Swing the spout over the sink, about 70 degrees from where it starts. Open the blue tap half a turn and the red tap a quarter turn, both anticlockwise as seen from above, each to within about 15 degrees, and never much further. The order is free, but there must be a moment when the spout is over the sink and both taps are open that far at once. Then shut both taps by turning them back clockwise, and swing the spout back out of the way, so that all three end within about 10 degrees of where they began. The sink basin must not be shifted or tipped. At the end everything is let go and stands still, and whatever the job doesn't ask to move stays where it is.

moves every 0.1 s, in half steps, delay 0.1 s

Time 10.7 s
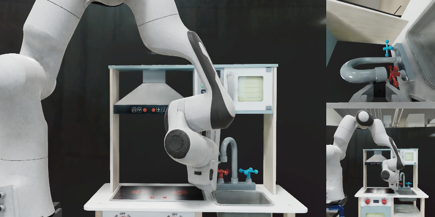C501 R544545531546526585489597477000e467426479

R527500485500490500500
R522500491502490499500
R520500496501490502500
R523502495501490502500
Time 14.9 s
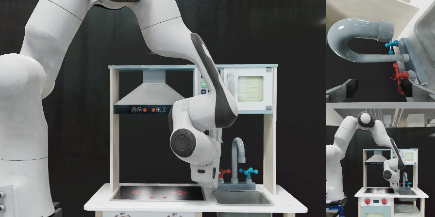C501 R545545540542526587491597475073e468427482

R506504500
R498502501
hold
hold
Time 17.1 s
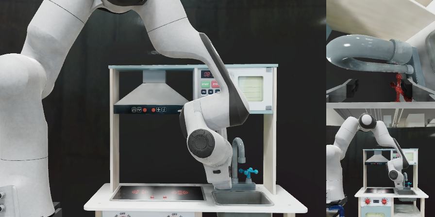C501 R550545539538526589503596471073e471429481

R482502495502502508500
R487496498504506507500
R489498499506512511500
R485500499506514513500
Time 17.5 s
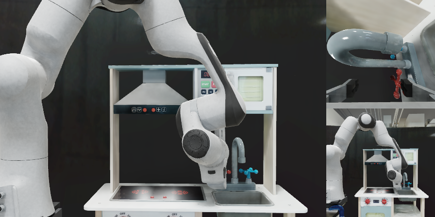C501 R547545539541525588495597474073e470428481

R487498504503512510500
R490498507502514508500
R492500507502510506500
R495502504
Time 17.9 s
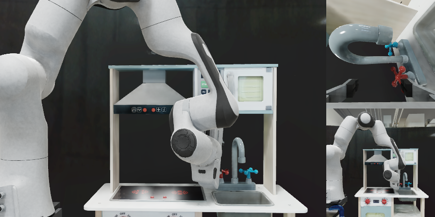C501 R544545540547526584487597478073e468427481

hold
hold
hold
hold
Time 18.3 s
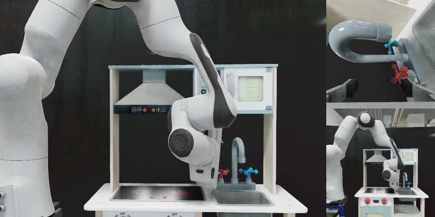C501 R544545540547526584487597478073e468426481

R493502485500504500500
R485500473
R487498447499502498488
R493494433499496496488
R500496441
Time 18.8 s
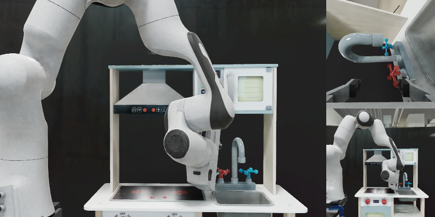C501 R543545531548526584488596476052e467426479

R519498456502490499490
R541498464500482500481
R559498456500478500493
R563502461500478500493
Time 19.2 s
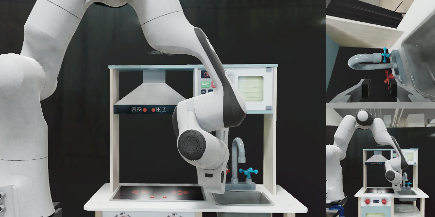C501 R550545521540526588491596475043e470428475

R560504478503476501482
R553502494501480502493
R547500508500486500496
R541500523500488500484
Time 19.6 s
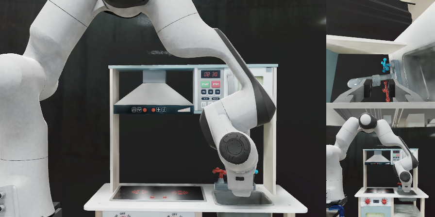C501 R560545518528526593494597475014e476435473

R536500545500492500486
R525502557
R489502531
R471498501500504500500
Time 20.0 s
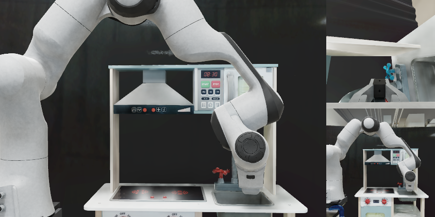C501 R564546527524526593495596474000e477437475

R457496483500512500500
R451496491502518499500
R448498515500518500500
R456498520499516498500
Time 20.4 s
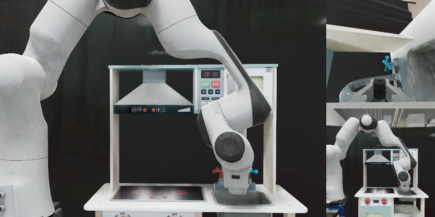C501 R555545526533526591492597476000e474433475

R473498513499510498500
R481498512499508498500
R485498513500506500500
R482498516500506500500
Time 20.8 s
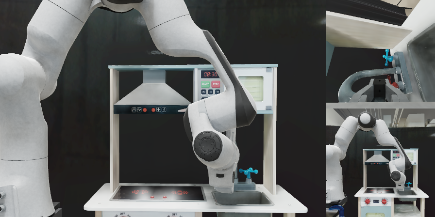C501 R551545529539526589491597476000e471430477

R483498514500506500500
R492498507
R492498509
R493498511499502498500
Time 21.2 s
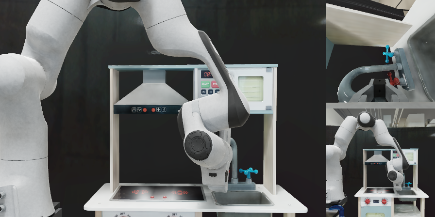C501 R549545531541526588490597476000e470429478

R492498513499504498500
R489498512
R494498506
hold
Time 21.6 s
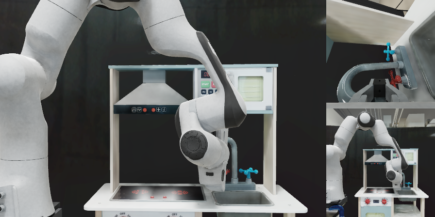C501 R547545533542526587490597476000e469428478

hold
hold
R517500493500496500514
R534498487498490501507
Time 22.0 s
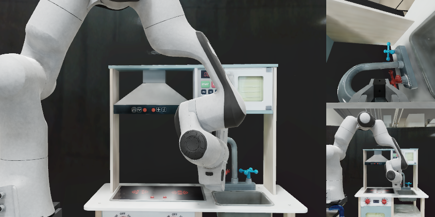C501 R548545533542526587491597476001e470429478

R554500478501482502530
R558504477501478502519
R560506483501478502540
R560504489501478502524
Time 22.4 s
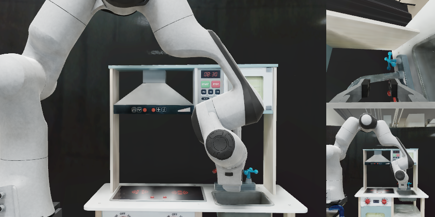C501 R559545528530526592494597475040e475434477

R559502519501482502534
R558504538501488504518
R534506533499494504511
R514504531498498501500
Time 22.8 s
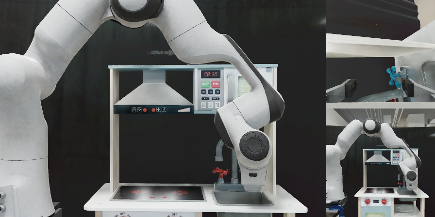C501 R569545534521526594494597475073e480441478

R504500526
R493500525501500504500
R484504516502498512500
R481502506503498516500
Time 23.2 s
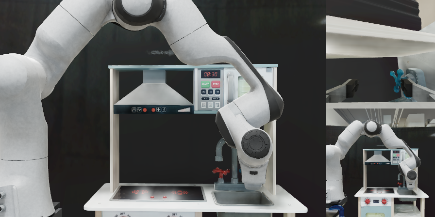C501 R568546538520526595490596476073e481441480

R482498510502496514500
R485498519501496510500
R487500523501496508500
R490502495502498506500
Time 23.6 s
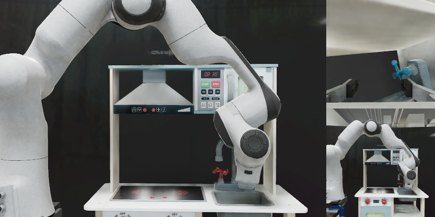C501 R565545541516526595484596477073e480441479

R491502467502498506500
R500500454500500500500
R507498462498500492500
R519498481496502482500
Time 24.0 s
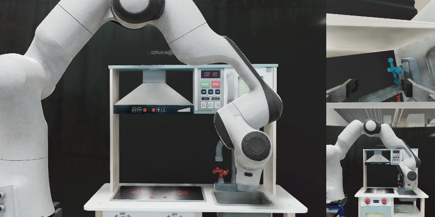C501 R565545534517526595485596477073e480441477

R527500487495504478500
R534502493495502477500
R532504507495496477500
R522504531498496486500
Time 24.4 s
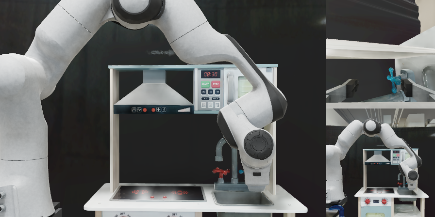C501 R571545532521526594501596473073e481442478

R515506546498498494500
R495504531500502506500
R483500506503504516500
R474498490506502519500
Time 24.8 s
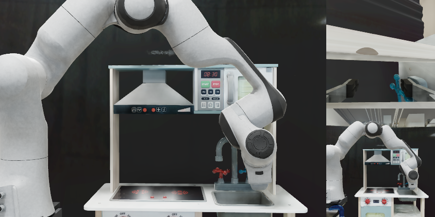C501 R570546538521526594496596474073e481443479

R473498494506500517500
R478500511503498516500
R481500521502496514500
R486500521502496512500
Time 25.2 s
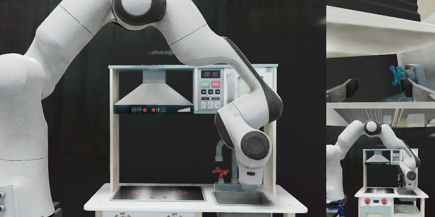C501 R566545540517525595486596477073e481442479

R488500521501496510500
R491500492500498506500
R491500467
R499500452499500498500
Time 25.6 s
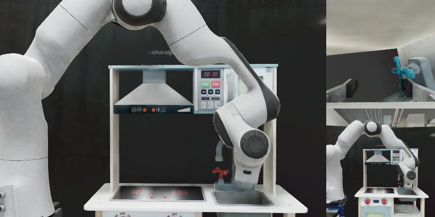C501 R565546539516526595483596476073e480441479

R504498461500500494500
R519500479497502484500
R527500487495504477500
R535502497495502477500
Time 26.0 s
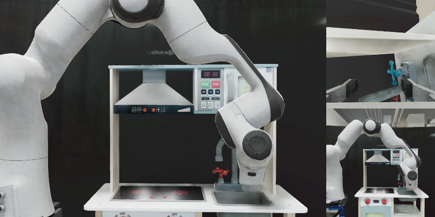C501 R568545532520526594493597475073e480441477

R532506509495496478500
R524506528498496486500
R511504534
R504502532
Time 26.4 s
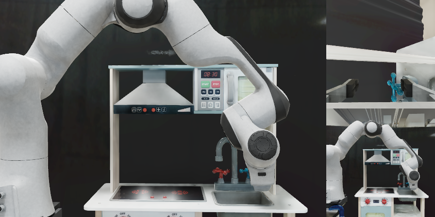C501 R572545536521526594504596473073e482444478

R504500518
R497502503501500504500
R489502497503502510500
R484502495503502510500
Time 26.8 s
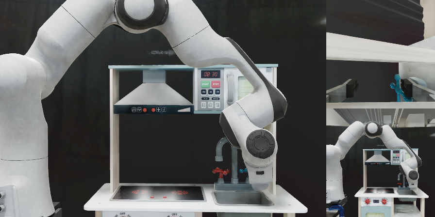C501 R572546538521526594501596473073e482443479

R488498495502502508500
R489498497501500508500
R487498500501500510500
R485498500503500510500
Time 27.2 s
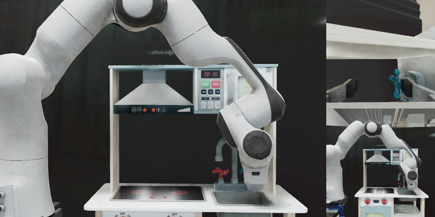C501 R570546537521526594494596474073e481442479

R489498499
R497500499
hold
hold
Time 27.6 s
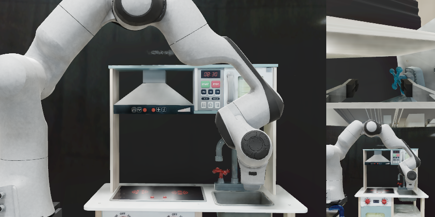C501 R568545537520526594492597475073e481442478

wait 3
R496500487499500503500
R493500473499498504500
R487498447499500498505
R484492432499502492505
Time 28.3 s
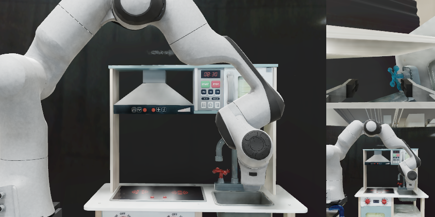C501 R567545530521526594493597475075e480440476

R484494436497504490500
R476486445499502498500
R472482452
R469480451
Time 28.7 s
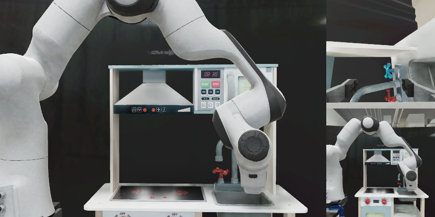C501 R564543520523526594494597475077e477437472

R481486468
R476470470
R464450461
R471454461
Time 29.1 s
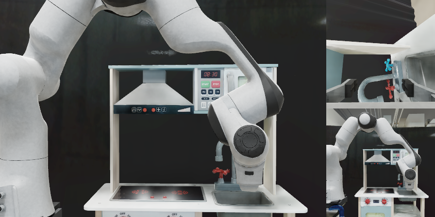C501 R559537513522526594495597475077e474433470

R486482482
R501512508
R502510508
R503496497
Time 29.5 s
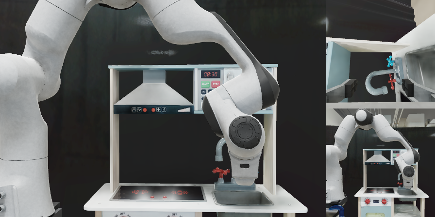C501 R557536511522526594494597475077e470429469

R499496498
hold
hold
hold
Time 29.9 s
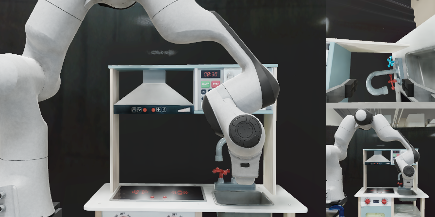C501 R557535511522526594494597475077e470429469

hold
hold
hold
hold
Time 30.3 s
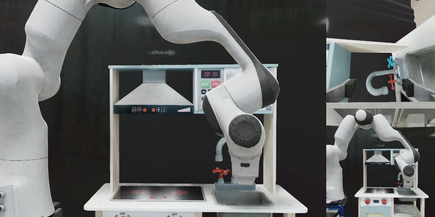C501 R557535510522526594494597475077e470429469

hold
hold
hold
hold
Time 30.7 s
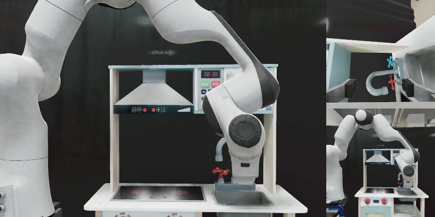C501 R557535511522526594494597475077e470429469

hold
hold
hold
hold
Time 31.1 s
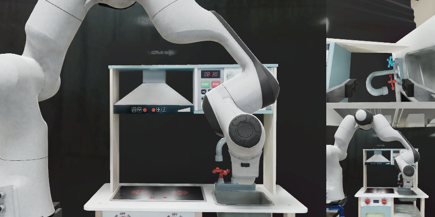C501 R557535511522526594494597475077e470429469

done
